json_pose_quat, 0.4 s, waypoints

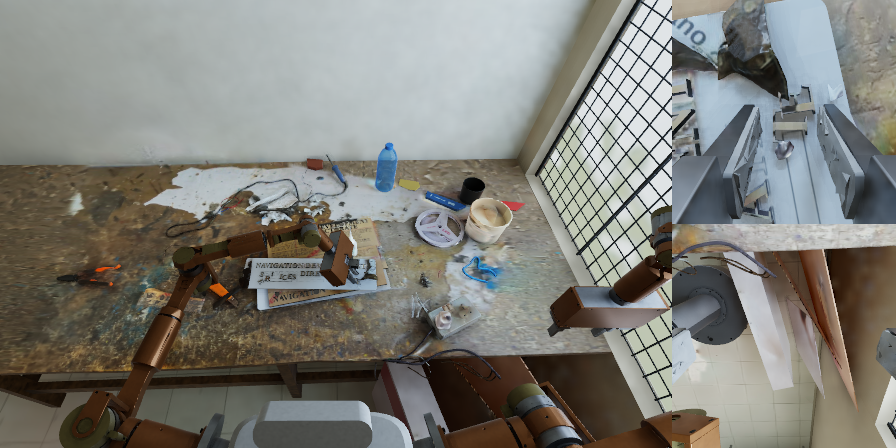R 196 -532 333, -1 2 -100, -1 -100 -2, 84. L 497 -82 47, -13 -49 -86, -98 21 3, 24. Camera -85 -40 1053, 63 1 -78, 0 -100 -2
{"right": {"position": [0.196, -0.532, 0.333], "rotation": [0.010, -1.000, 0.005, 0.007], "gripper": 0.084}, "left": {"position": [0.497, -0.082, 0.047], "rotation": [0.213, 0.610, -0.747, 0.157], "gripper": 0.024}}

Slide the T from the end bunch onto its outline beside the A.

{"left": {"position": [0.496, -0.084, 0.045], "rotation": [0.213, 0.609, -0.748, 0.156]}}
